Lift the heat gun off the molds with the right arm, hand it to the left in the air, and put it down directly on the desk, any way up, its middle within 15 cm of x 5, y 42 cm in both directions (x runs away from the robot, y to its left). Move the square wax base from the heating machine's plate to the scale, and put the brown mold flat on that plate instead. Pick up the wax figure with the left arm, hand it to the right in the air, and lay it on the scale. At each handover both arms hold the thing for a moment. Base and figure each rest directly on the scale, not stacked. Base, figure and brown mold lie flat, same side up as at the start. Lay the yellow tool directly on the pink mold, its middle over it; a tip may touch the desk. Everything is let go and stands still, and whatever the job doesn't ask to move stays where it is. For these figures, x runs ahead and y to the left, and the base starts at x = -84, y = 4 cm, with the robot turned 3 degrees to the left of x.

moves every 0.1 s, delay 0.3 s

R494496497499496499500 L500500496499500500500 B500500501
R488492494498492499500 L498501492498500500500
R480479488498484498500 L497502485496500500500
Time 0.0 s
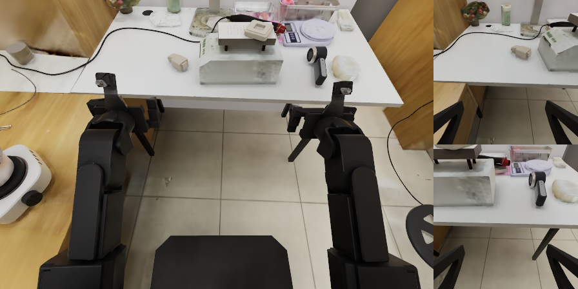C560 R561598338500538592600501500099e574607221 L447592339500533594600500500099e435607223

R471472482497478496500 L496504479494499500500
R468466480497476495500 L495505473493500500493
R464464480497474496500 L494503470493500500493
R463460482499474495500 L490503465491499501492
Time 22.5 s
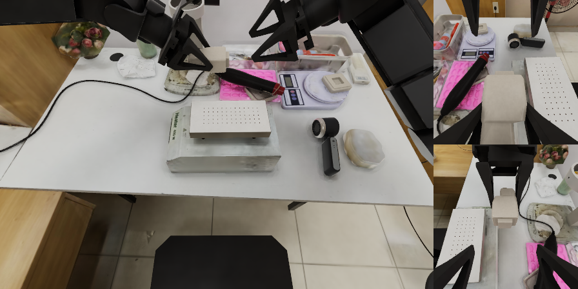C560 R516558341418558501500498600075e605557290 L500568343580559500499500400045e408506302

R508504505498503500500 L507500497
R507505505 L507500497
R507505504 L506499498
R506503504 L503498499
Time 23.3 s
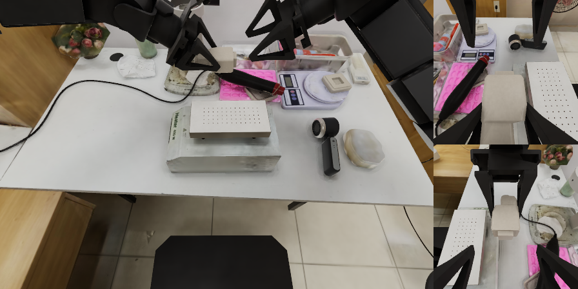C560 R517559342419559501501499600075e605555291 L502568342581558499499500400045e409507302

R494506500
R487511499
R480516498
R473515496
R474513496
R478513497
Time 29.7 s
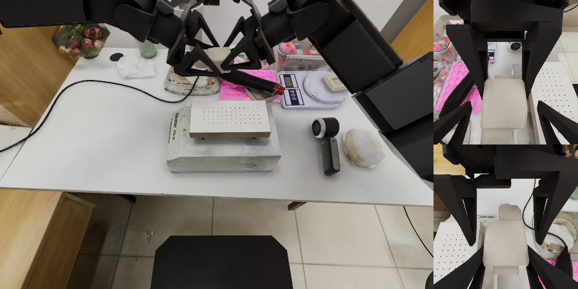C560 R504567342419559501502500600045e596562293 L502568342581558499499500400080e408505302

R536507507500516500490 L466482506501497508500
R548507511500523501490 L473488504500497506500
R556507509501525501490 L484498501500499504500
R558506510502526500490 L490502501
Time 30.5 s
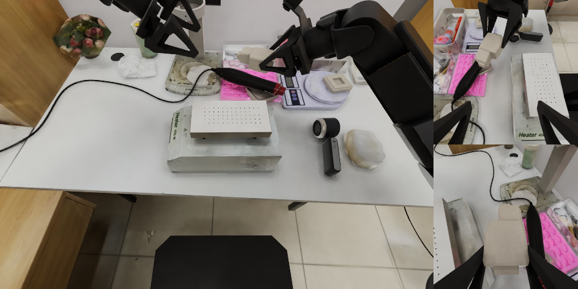C560 R534573350431560541551500586045e613568274 L492557342575566499498501400080e404497297

R550522514500526500490e502518472 L494502501
R550525515500527500490e496520476 L496500501
R547526516500527502490
R543531516499526503490
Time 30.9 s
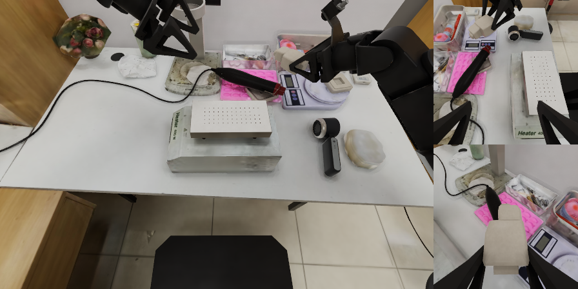C560 R557581357453560565580498560045e618573262 L490558342574567499499500400080e404497297

R536540514499521503490
R530549511498517502490
R517549505497510501490
R506544501497504502490
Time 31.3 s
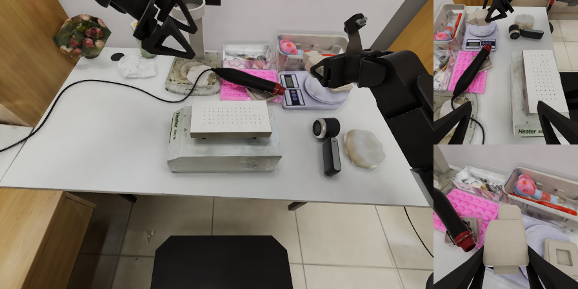C560 R572589362475557578595498532045e616579256 L490558342574567499499500400080e403497297

R504532500
R504527500497501500490
R502517500
R500511499
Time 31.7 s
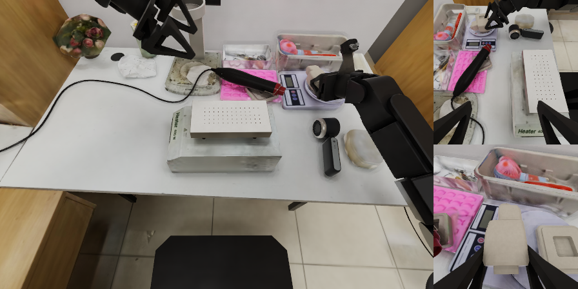C560 R579604365484557580598499520045e613583253 L490558342574567499499500400080e403497297

R499508499
R499507499
R499507499499501500514
R499507499499501500513
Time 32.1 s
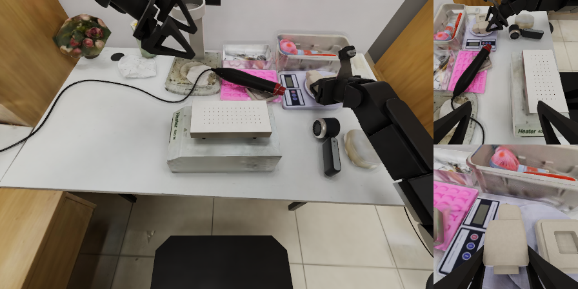C560 R580606365484558580598499520045e613583253 L490558342574567499499500400080e403497297

R498507499499500501511
R500506499
R502504499
hold
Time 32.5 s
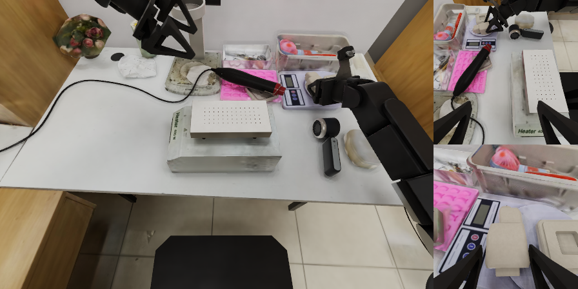C560 R579607365484557580598499520056e612584253 L490558342574567499499500400080e403497297

hold
hold
hold
hold
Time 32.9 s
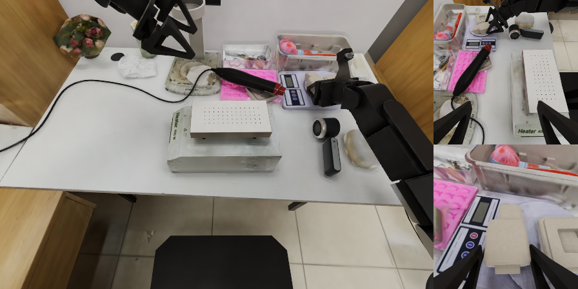C560 R579608365484558580598499520056e612584253 L490558342574567499499500400080e403497297

R500492499
R500485498
R500469498501500500509
R498455498502499500509
R502452501505499500508
R504455504506500499500
R496469505503496498500
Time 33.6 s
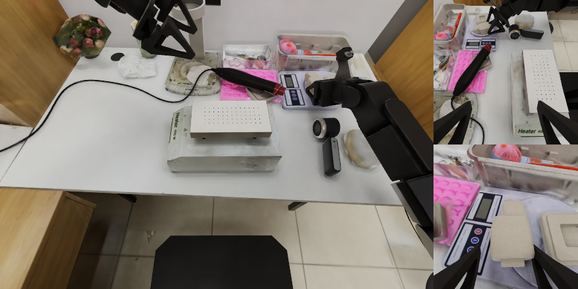C560 R578606362484562577598501520062e613584253 L490558342574567499499500400080e403497297

R486478506501490497500
R475483507497484495500
R466487508494479492500
R463489510493477491507
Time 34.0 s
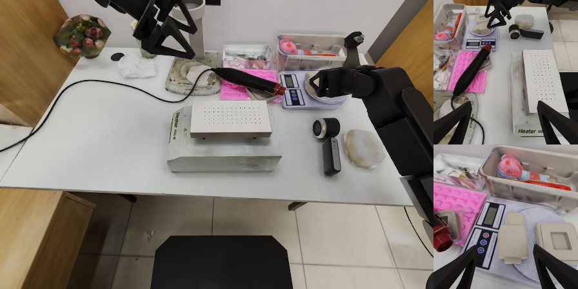C560 R577597362481562576597500524067e614581255 L490558342574567499499500400080e403497297

R462491510492476492507
R461492511492476492506
R457494511491476492500
R457494511491476493505
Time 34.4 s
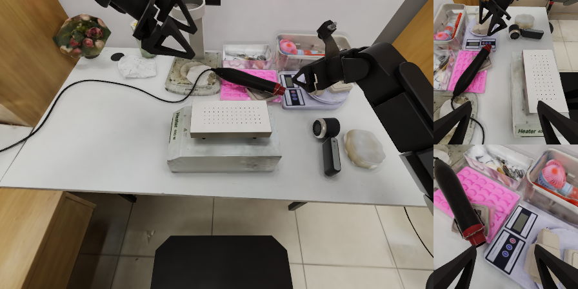C560 R561594363465572560584496554072e614574266 L490558342574567499499500400080e403497297

R461494512492478493500
R474495511494485494500
R482495509496490496500
R494497505498495497500
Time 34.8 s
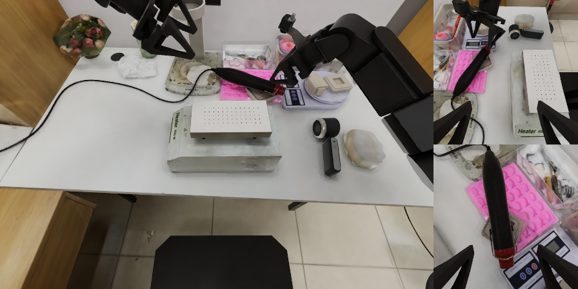C560 R541594365455584531554498584078e606565284 L490558342574567499499500400080e403497297

R501496506
R502494504
R501493504
R501493504
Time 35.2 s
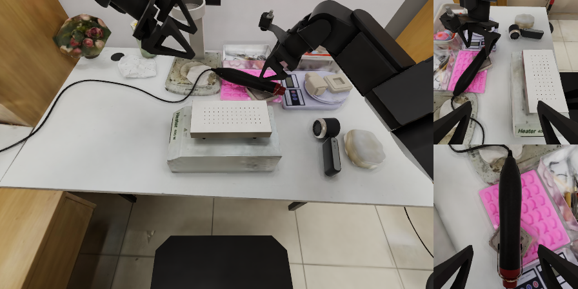C560 R536594366456587523546500589078e600561292 L490558342574567499499500400080e403497297

R501493504
R501494503
R501498501
hold
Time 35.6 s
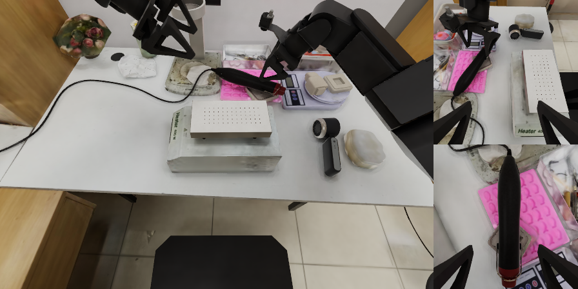C560 R537593367456587523546500589078e600560292 L490558342574567499499500400080e403497297

hold
R500499495 L500500495 B506499500
R500499490 L499500490 B511498500
R497499486 L499500486 B516498500
R498501483 L500501485 B519497500
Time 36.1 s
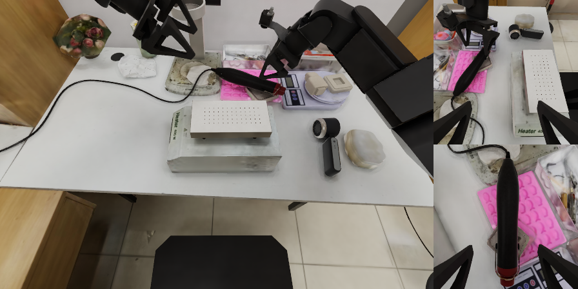C560 R537593367456587523546500589078e600560292 L490558342574567500499500400080e403497297

R499504482 L501501484 B520497500
R499502483 L500501483 B520497500
R500501484 L500500484 B520497500
R499500484 L500500484 B520497500
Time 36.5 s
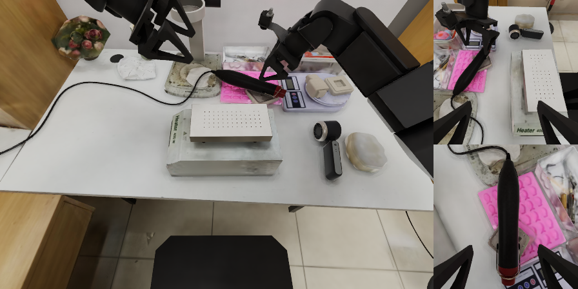C560 R532596361457587523545499589078e599566290 L486562336574567501501500400080e397501290

R499500483 L500501484 B520497500
R499499483 L500501484 B520497500
R500499484 L500501484 B520497500
R500499484 L500501484 B520496500
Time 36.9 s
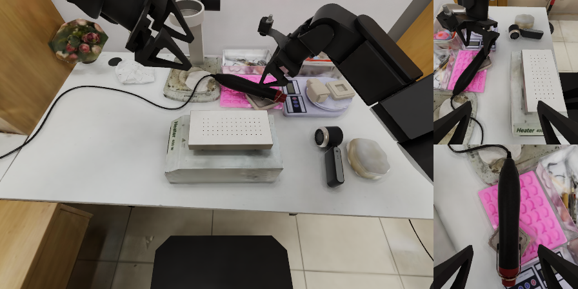C560 R533588360457587522545499589078e603559289 L487553334574567501501500400080e397492291

R500500484 L500500484 B520496500
R499500483 L500501484 B520496500
R500500484 L500501485e492506494 B520497500
R500499484 L499501484e492506494 B520497500
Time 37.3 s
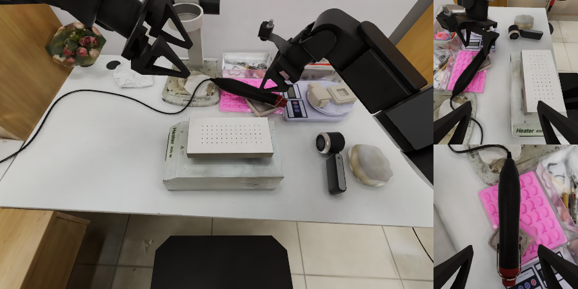C560 R531593356456587522543499590078e604567289 L485558329574567502503500400080e393498287

R500499484 L501499485 B520497500
R499499483 L502500484 B520497500
R500500483 L502500484 B520497500
R500499483 L501500484 B520497500
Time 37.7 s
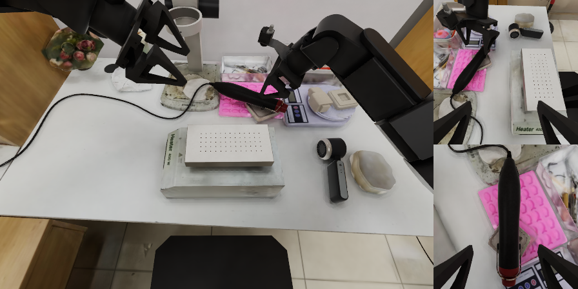C560 R533593349457587523545499589078e607568282 L486559323574567501501500400080e391498285

R500499484 L501500485 B520497500
R500499484 L501500485 B520496500
R500499484 L501500484 B520496500
R501500483 L500500484 B520496500
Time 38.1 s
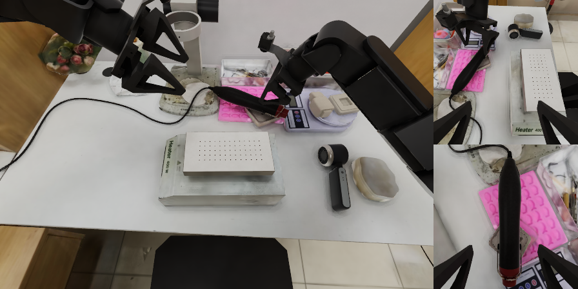C559 R531592346457587523545499589078e607569282 L485557320574567500501499400080e388497285

R500499483 L500500484 B520497500
R500499484 L500499485 B520497500
R500499484 L500499485 B520497500
R500499484 L500499485e493506493 B520497500
